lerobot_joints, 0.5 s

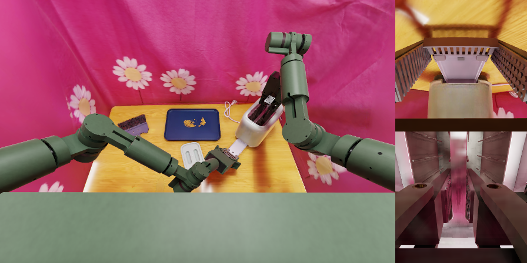R joints -37 113 117 -56 145 -101 36, 552 -317 130, 0 0 -100, 68 73 0, 12. L joints -142 -113 -136 -64 -11 49 79, 381 -159 20, 48 -46 -75, 68 73 -1, 66. Camera 63 7 745, 53 0 -85, 0 -100 0
{"right_j1.pos": -37.3, "right_j2.pos": 112.7, "right_j3.pos": 116.7, "right_j4.pos": -56.1, "right_j5.pos": 145.0, "right_j6.pos": -101.1, "right_j7.pos": 35.5, "right_grip.pos": 14, "left_j1.pos": -141.5, "left_j2.pos": -112.7, "left_j3.pos": -136.2, "left_j4.pos": -64.4, "left_j5.pos": -10.7, "left_j6.pos": 49.3, "left_j7.pos": 79.1, "left_grip.pos": 78}

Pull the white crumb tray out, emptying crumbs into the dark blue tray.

{"right_j1.pos": -37.3, "right_j2.pos": 112.7, "right_j3.pos": 116.7, "right_j4.pos": -56.1, "right_j5.pos": 144.9, "right_j6.pos": -101.1, "right_j7.pos": 35.5, "right_grip.pos": 0, "left_j1.pos": -140.4, "left_j2.pos": -115.9, "left_j3.pos": -137.1, "left_j4.pos": -56.6, "left_j5.pos": -13.9, "left_j6.pos": 45.0, "left_j7.pos": 83.2, "left_grip.pos": 66}
